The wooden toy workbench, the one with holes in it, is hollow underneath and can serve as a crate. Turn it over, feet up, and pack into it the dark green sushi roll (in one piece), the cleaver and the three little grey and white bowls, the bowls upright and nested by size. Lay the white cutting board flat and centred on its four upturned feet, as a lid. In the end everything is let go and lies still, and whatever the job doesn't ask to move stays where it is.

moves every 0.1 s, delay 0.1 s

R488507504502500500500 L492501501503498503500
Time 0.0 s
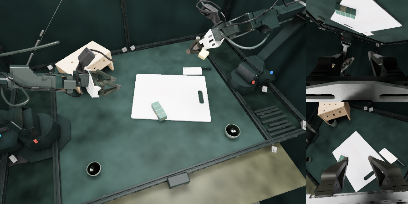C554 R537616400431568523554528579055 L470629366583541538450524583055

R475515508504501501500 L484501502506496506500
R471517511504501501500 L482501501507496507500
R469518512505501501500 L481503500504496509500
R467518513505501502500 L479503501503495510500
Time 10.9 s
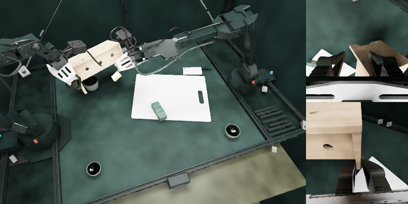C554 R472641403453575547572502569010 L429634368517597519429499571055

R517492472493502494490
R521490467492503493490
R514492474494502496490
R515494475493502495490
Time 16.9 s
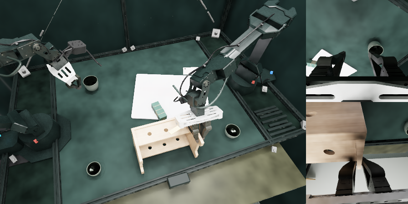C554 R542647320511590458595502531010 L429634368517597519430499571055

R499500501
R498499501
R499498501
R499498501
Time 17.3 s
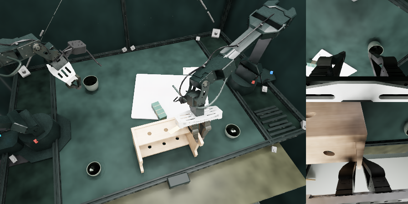C554 R542648321511590458595502530010 L429634368517597519430499571055

R499498499
hold
R500498499
R500498499
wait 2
R500499499500500500520
R500499499500500500520
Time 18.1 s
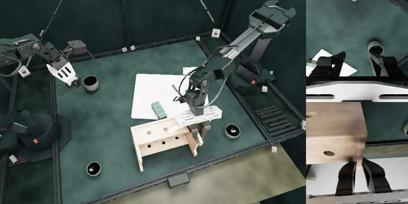C554 R541648321511590458596502529020 L429634368517597519430499571055

R500499499500500500516
hold
R501498498
R501499498
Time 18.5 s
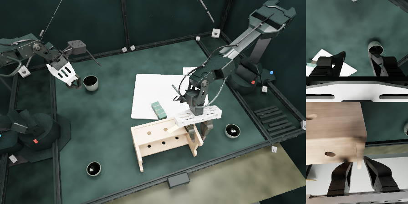C554 R541648321511590458596502529029 L429634368517597519430499571055

hold
R501500500506500502500
R500503501512500503500
R501505501517499505500
R502507502520498506500
R500507503521498506500
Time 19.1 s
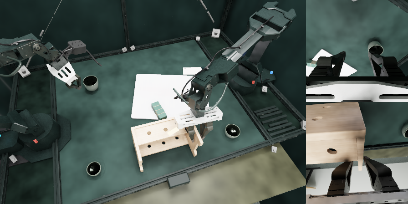C554 R541649322506596474596502528029 L429634368517597519430499571055

R500506504521498506500
R500506505522498506500
R499505505522499506500
R500505504522499506500
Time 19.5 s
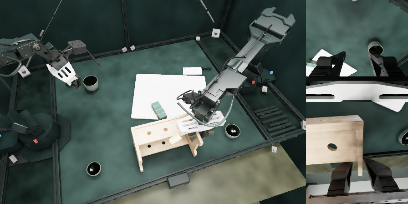C554 R541651323499600499596502529029 L429634368517597519430499571055

R499505505522499506500
R499504505522499506500
R499504505522499507500
R499504506522499507500
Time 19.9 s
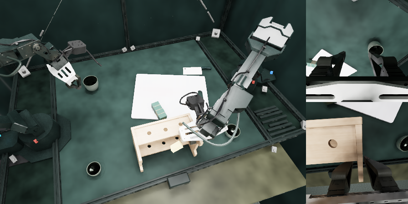C554 R540653325491596525595501530029 L429634368517597519430499571055

R499503505522499507500
R499503505522499506500
R499502505522499506500
R499501505522500507500
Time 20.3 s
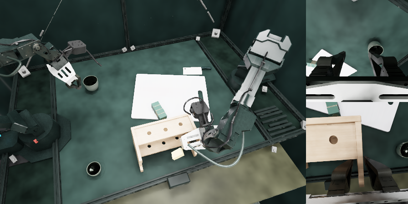C554 R540655326484586548595500531029 L429634368517597519430499571055

R499501505522500507500
R500501505522500507500
R499501505522500507500
R499500504518500506500
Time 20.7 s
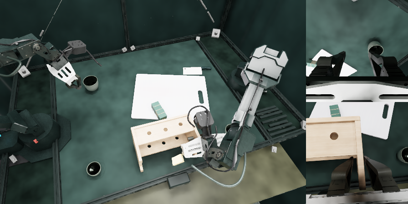C554 R539657328478569569595500531029 L429634368517597519430499571055

R499499503514500505500
R499497503509500503500
R500497502504499502500
R500496501
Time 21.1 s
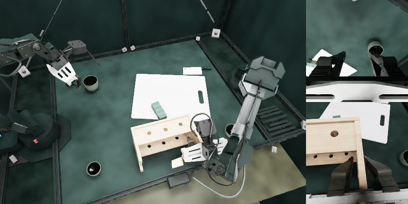C554 R539658328476560576595500530029 L429634368517597519430499571055

R500496500
R501497501
R501496501
R501497501501500500471
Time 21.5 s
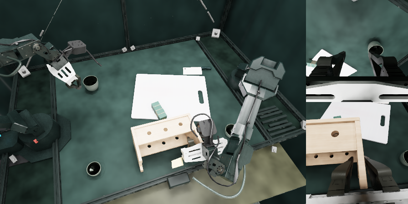C554 R539658328475560576595501531029 L429634368517597519430499571055

R501497501501500500471
R501498501500500500484
R501498500500500500490
R500498501500500500490
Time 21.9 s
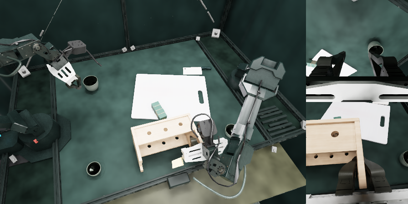C554 R539658328475559577595500531010 L429634368517597519430499571055

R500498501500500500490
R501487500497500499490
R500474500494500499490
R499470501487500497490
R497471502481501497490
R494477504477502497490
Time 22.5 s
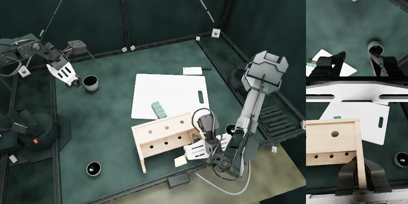C554 R541651328477569569594498533010 L429634368517597519430499571055

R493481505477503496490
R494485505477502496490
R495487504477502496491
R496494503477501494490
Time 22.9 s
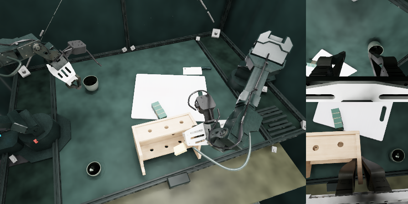C554 R540644329483588545595501532010 L429634368517597519430499571055

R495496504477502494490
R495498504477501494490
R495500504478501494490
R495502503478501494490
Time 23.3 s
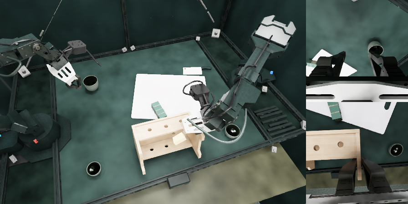C554 R539642331490597524595502531010 L429634368517597519430499571055

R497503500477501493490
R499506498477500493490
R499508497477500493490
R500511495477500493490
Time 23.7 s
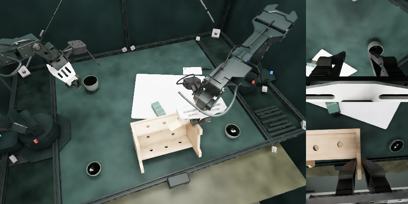C554 R538641333498600495595504531010 L429634368517597519430499571055

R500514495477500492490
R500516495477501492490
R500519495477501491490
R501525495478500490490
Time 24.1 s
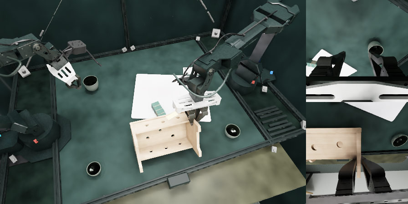C554 R537640333504594467595507530010 L429634368517597519430499571055

R502530495478500490490
R504535495481500489490
R505539497485500489490
R507539497491500490490
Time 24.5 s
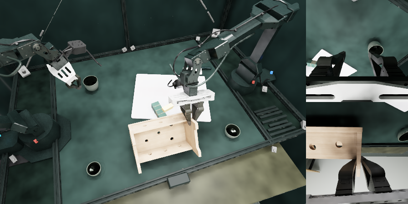C554 R535640334506586449596509528010 L429634368517597519430499571055

R500500500500500500490
R500500500500500500490
R500501497
R498501495
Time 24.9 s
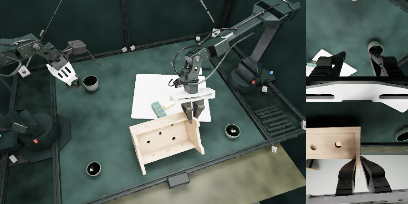C554 R537640335508585448595510530010 L429634368517597519430499571055

R498501495
R497500495
R497500495
R497493490495501498490
R498487486492502497490
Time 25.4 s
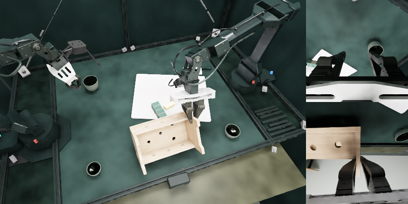C554 R537640335509585447595509530010 L429634368517597519430499571055

R498489481486503497490
R498495478483504496490
R499505478481505495490
R499512481482506494490
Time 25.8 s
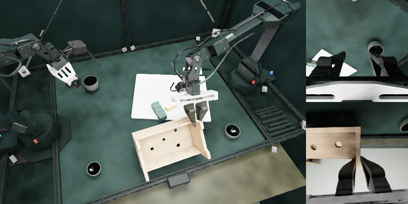C554 R540638327513572432596508527010 L429634368517597519430499571055

R496517492487504495490
R494520502492502495490
R491520513496501496490
R489518520498501496490
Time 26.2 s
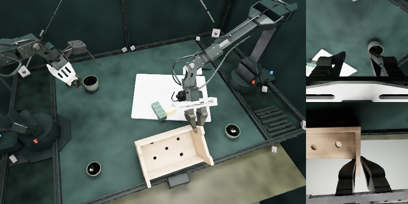C554 R540643328516566426596508527010 L429634368517597519430499571055

R488520524500501496490
R489521526501501495490
R491518519501502496490
R492518516501502496490
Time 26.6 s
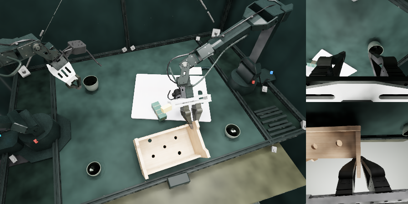C554 R538646334518565426596506528010 L429634368517597519430499571055

R493519514501501497490
R493519515501501497490
R495517512501501497490
R496515509501501497490
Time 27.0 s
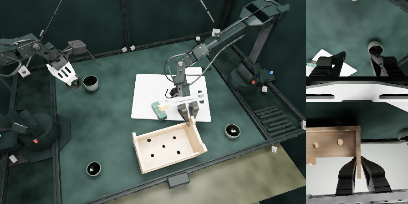C554 R536649337519565427596505529010 L429634368517597519430499571055

R496515509500501497490
R496516509501501497490
R496515509501501497490
R496514508501501497490
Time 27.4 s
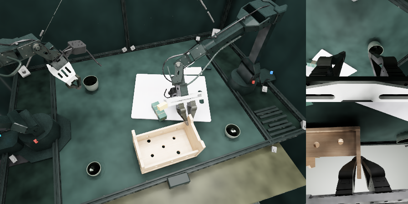C554 R536652339520566427595504530010 L429634368517597519430499571055

R496513507500501497490
R496511505500502497490
R497509504500502497490
R497508503
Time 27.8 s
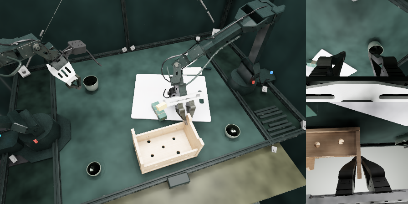C554 R535653340521566427595503530010 L429634368517597519430499571055

R497508503
R497507503
R498506501
R499504500
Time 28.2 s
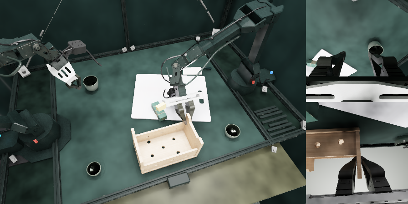C554 R535654341522565427595502530010 L429634368517597519430499571055

R499502500
R499502500
R499502500
R499502500
R498502500
R498502500
R498502500
R498502500
R498502500
R498502500
R498502500500501500522 L498507513500502501495
R498502501501501500522 L498514527500505501495
R499501501500501500517 L497516533500504500500
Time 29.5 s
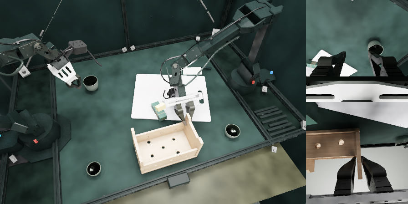C554 R534655341521565427596501529028 L429636372517597519433498574051

L497517534499504500494
R502499499 L497518535499505500494
L498519537500506500500
L499512529501503499500
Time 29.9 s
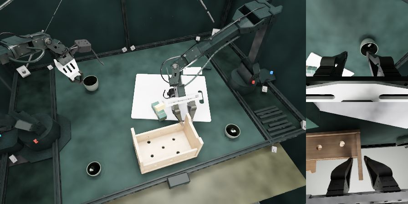C554 R534655341521565427596501528031 L426643384517597516438498578046

L499510529501503499494
L499512533501505499494
L498515538501506499500
L499510530501504499500
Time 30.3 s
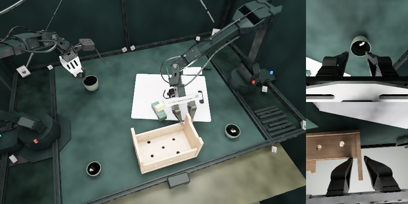C554 R534655341521565427596501528031 L425649394517598514443498582041

R499485506 L499508527501503499500
R497472512 L500508527501504499500
R494471514 L500506523501503499500
R493469520501498503500 L500501515
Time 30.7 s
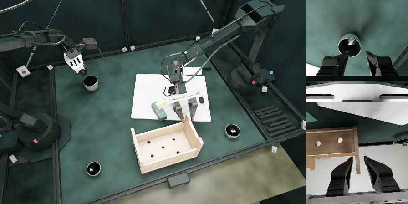C554 R535650344522565427596500529031 L424654402518598512447499585041

R496469525502496504500 L501497507
R497471524502496504500 L502495504
R502485529504493506500 L501495503
R509497533506489508500 L501495503
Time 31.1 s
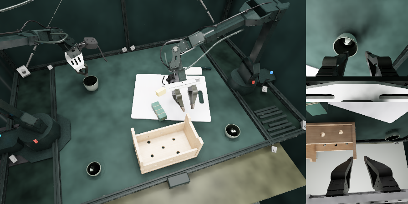C554 R535642352524568430594503535031 L424654403518598512447499585041

R508501528505490508500 L501495503
R511505530505489507500 L501496502
R514508534506487508500 L501496501
R512507529505489507500 L500497501
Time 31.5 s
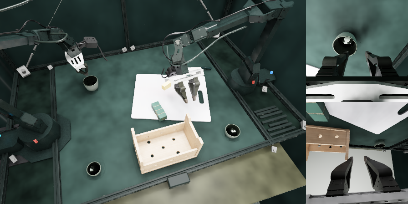C554 R539644364527575440585511551031 L424653404518597513447499585041

R513507531506489506500
R515509534507487508500
R512507529506490506500
R512507531506490506500
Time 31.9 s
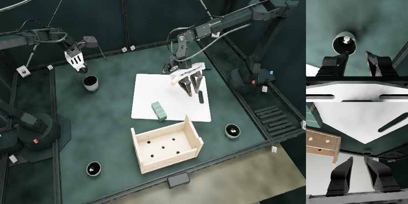C554 R543646373527581448577515562031 L424653404518597513447498585041

R515509534506487507500
R512508529506489506500
R513509530506490506500
R514510534507488508500
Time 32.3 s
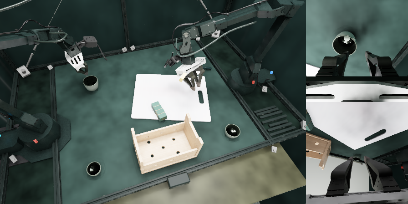C554 R548649383528586457565516574031 L424653404518597513447498585041

R511508529506490506500
R511509531506489506500
R514510534507487507500
R512508530506490507500
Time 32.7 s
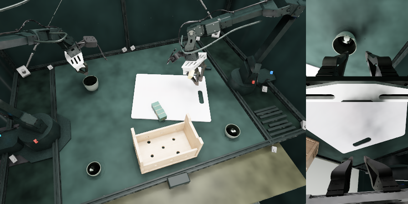C554 R552652394525591467551517584031 L424653404518597513447498585041

R512509531506490507500
R514510534506488507500
R511509529506490506500
R512509530506490506500
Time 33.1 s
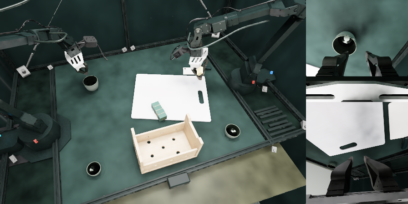C554 R556654405520595476537516591031 L424653404518597513447498585041

R514510534507487507500
R512509530506490506500
R512510531506490506500
R513511533506488507500
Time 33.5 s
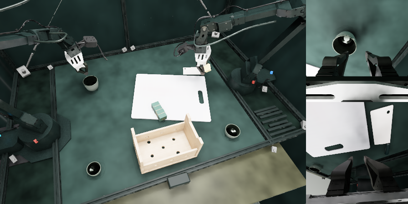C554 R560657415514598484522512597031 L424653404518597513447498585041

R511509529506490506500
R511508527505491505500
R510508524505491504500
R509508523504493504500
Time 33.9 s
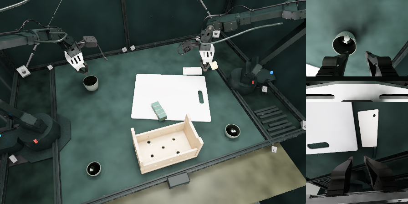C554 R565660426506600493506507600031 L424653404518597513447498585041

R508507519504494503500
R506505514503496502500
R504505511502496501500
R503505511501497501500
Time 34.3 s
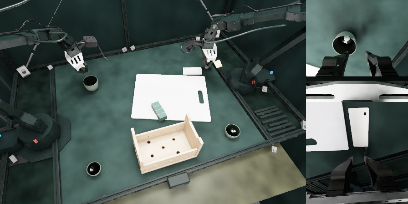C554 R566661430503600496500504600031 L424653404518597513447498585041

R504505510501497501500
R504504510502498501500
R504504509502498501500
R503504509501497501500
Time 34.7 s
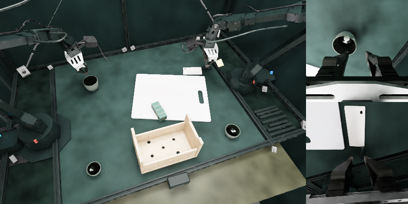C554 R567661433501600498496502600031 L424653404518597513447498585041

R502504507
R501503504
R500503502
R500503501
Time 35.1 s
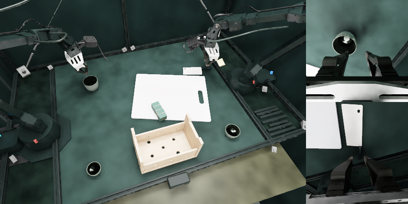C554 R568662434499600499494501600031 L424653404518597513447498585041

R500502501
R500502501
R500502501
R500502501
hold
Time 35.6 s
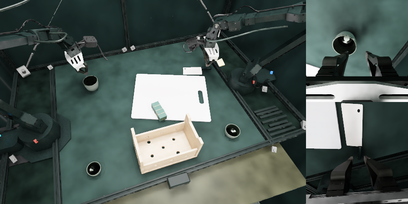C554 R568662434500600498494502600031 L424653404518597513447498585041

hold
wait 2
R501513503501501500500
R502526506
R503529505
